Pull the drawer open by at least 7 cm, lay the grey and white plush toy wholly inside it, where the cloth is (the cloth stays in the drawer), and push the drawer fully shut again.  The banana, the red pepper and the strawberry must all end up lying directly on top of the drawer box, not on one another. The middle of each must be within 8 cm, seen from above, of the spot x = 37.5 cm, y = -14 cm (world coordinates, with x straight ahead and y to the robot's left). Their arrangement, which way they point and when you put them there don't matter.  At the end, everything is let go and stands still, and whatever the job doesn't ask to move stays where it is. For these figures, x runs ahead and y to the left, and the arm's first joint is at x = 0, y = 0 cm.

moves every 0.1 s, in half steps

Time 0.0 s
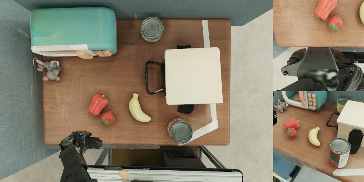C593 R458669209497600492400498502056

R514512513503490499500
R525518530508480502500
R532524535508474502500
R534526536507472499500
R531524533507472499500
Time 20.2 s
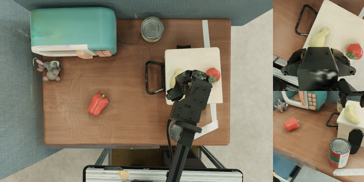C593 R523658245499600497411497455056

R500494500
hold
hold
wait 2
R471496495501510498500
R441494489501520498500
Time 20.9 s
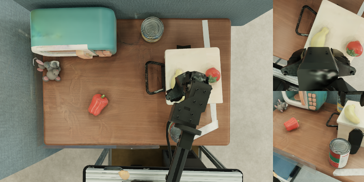C593 R523657244499600498409498459056

R452496490500512500500
R448506493500512500500
R436514489500528500500
R446512492500520500500
R442514492500516500500
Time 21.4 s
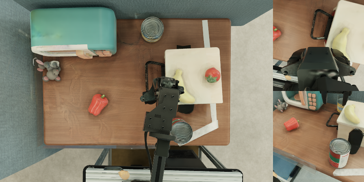C593 R508658242499600497402498479056

R436522489500528500500
R450520489500518500500
R445524489501516498500
R439530488501528498500
R448526488498518499500
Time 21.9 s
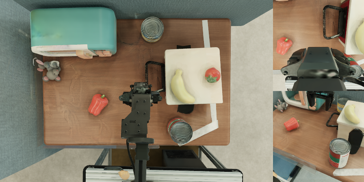C593 R496663239499600498400499502056

R447526490498518499500
R441532489500528500500
R452528488500518500500
R451530487498518499500
R442538487498528499500
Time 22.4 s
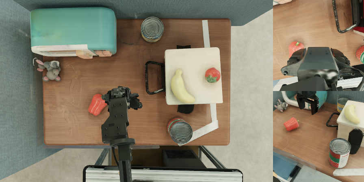C593 R483668237499600499404500527056

R452532488498518499500
R451534487498516499500
R452536490498522499500
R452536485496518498500
R472526489496508498500
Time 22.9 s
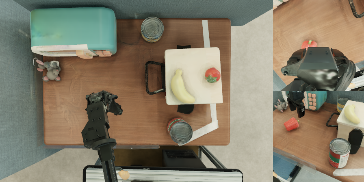C593 R472673235499600500410499544056

R478522491496506498500
R477522493498510499500
R473522491499508497500
R478520491497506496500
R481518493496504498500
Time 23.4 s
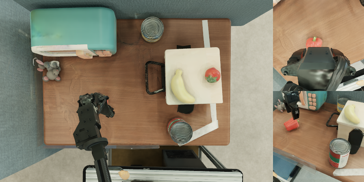C593 R467676234500600500414500552056

R485516495498504499500
R485516495
R485516495498504499500
R485516495498506499500
R491512496
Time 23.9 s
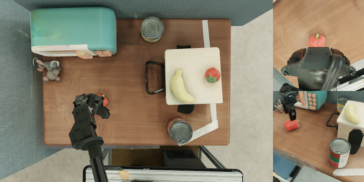C593 R464678233500600499417500556056

R495508496
R499508497
R498508499
R498508499
R499508497
R498506499
R499506497
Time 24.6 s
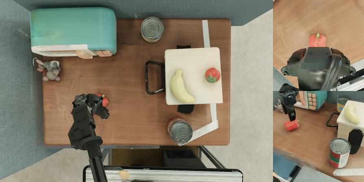C593 R463678233500600499417500556056

R499504497
hold
hold
hold
R501524498
R501550498500498500500
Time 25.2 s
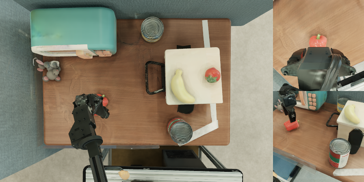C593 R463682233499600500417499555056

R501552494
R500544496
R501530498
R501522498
R501510498500498500475
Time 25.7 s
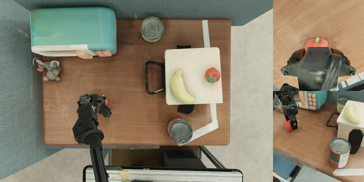C593 R463690233500600499417500555056

R499502497500498500475
R500500500500500500485
R500500500500500500489
R500500500500498500490
R500500500500498500490
R500482500
R502466501
R520440514500490500490
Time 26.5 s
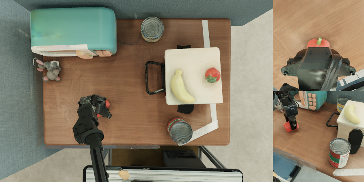C593 R464690231501600497417503555042

R539422525502478501490
R529440527505488503490
R514472513
R503490504
R499492502
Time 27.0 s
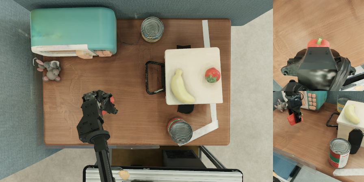C593 R469681235501600497412503548042

R499492502
R498492504
R500492504
R501496503
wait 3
R527476513500484500490
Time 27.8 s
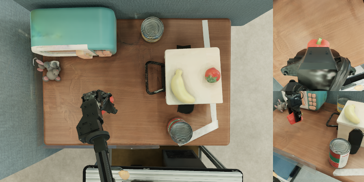C593 R469680235501600497412502548042

R551452527500468500490
R568442538504468502490
R573448537502470501490
R568458533500472500490
R564464533502474501490
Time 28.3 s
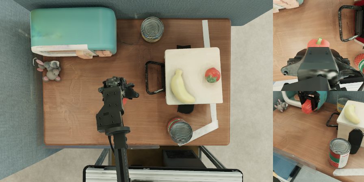C593 R483668243502600498401502515042

R547478523499482502490
R549480522499484502490
R556476527499476502490
R550480524499482502490
R551488523497482501490
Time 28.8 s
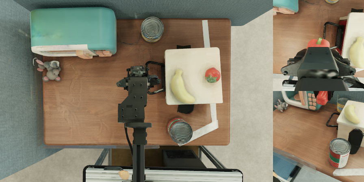C593 R496658249501600501400501492042

R557486525497474501490
R550488524497482501490
R555492524497484501490
R560492527497474501490
R553496523497480501490
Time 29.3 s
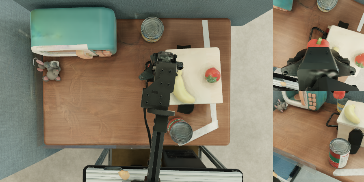C593 R508653255502600501405502470042

R556502523497482501490
R560502527497474501490
R555504524497482501490
R558516523496482503490
R564524524496474503490
